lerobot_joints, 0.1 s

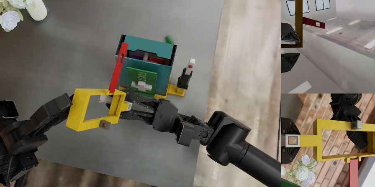R joints -17 -28 48 -99 -7 -20 16, 422 130 186, 37 92 14, 81 -39 43, 21. L joints 88 87 66 -117 146 32 -61, 371 203 368, 30 -81 50, -25 44 86, 25. Camera 197 81 901, 31 -4 -95, -12 -99 0
{"right_j1.pos": -17.0, "right_j2.pos": -28.5, "right_j3.pos": 48.2, "right_j4.pos": -99.3, "right_j5.pos": -7.2, "right_j6.pos": -20.2, "right_j7.pos": 16.1, "right_grip.pos": 19, "left_j1.pos": 88.4, "left_j2.pos": 87.1, "left_j3.pos": 66.1, "left_j4.pos": -117.3, "left_j5.pos": 146.2, "left_j6.pos": 32.0, "left_j7.pos": -61.2, "left_grip.pos": 23}

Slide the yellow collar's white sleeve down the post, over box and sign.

{"right_j1.pos": -17.4, "right_j2.pos": -33.0, "right_j3.pos": 46.0, "right_j4.pos": -110.2, "right_j5.pos": -11.5, "right_j6.pos": -8.8, "right_j7.pos": 17.0, "right_grip.pos": 7, "left_j1.pos": 88.4, "left_j2.pos": 87.1, "left_j3.pos": 66.0, "left_j4.pos": -117.3, "left_j5.pos": 146.2, "left_j6.pos": 32.0, "left_j7.pos": -61.2, "left_grip.pos": 24}
